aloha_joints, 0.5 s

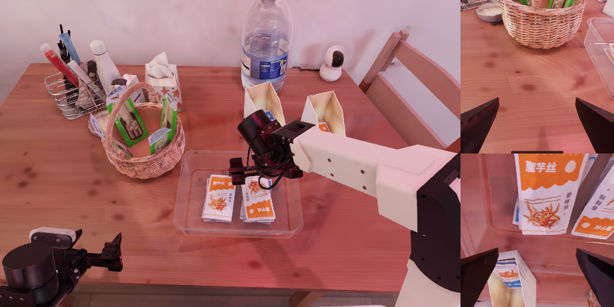R joints 35 105 77 -40 11 27, 362 -88 93, 38 4 -92, -11 99 0, 86. L joints -8 15 11 -27 1 -2, 216 271 91, 81 -14 -57, -13 -99 6, 88. Camera -20 0 696, 59 -2 -80, -3 -100 0
[-0.141, 0.268, 0.185, -0.472, 0.025, -0.037, 1.00, 0.616, 1.829, 1.352, -0.699, 0.186, 0.475, 0.98]

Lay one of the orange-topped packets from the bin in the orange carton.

[-0.141, 0.268, 0.185, -0.472, 0.025, -0.037, 1.00, 0.654, 1.804, 1.281, -0.655, 0.206, 0.519, 0.98]
